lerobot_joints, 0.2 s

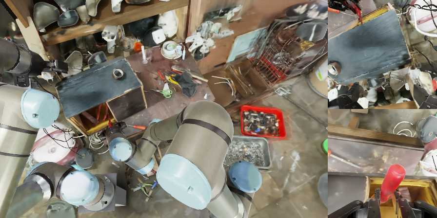R joints 148 -63 124 -194 -110 21, 291 245 76, 62 35 -70, -50 87 0, 23. L joints 72 -128 112 -103 -82 -16, 367 366 419, 49 0 -87, -1 100 -1, 88. Camera -103 -9 954, 48 -2 -88, -6 -100 -2
{"right_j1.pos": 148.1, "right_j2.pos": -62.7, "right_j3.pos": 124.3, "right_j4.pos": -193.6, "right_j5.pos": -110.3, "right_j6.pos": 21.4, "right_grip.pos": 26, "left_j1.pos": 71.9, "left_j2.pos": -127.7, "left_j3.pos": 112.2, "left_j4.pos": -103.0, "left_j5.pos": -81.8, "left_j6.pos": -15.9, "left_grip.pos": 100}

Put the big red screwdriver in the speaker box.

{"right_j1.pos": 150.2, "right_j2.pos": -61.0, "right_j3.pos": 119.6, "right_j4.pos": -187.5, "right_j5.pos": -116.4, "right_j6.pos": 29.2, "right_grip.pos": 0, "left_j1.pos": 71.9, "left_j2.pos": -127.7, "left_j3.pos": 112.2, "left_j4.pos": -103.0, "left_j5.pos": -81.8, "left_j6.pos": -15.9, "left_grip.pos": 100}
